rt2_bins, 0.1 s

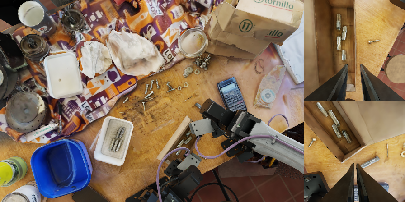R 143 -118 73, 3 22 -98, 98 -18 -1, 4. L 48 47 56, 10 -37 -92, -92 -39 6, 26. Camera 302 45 948, 3 -2 -100, -51 -86 0

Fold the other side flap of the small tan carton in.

0 128 128 128 128 128 128 245 128 128 128 128 128 128 255
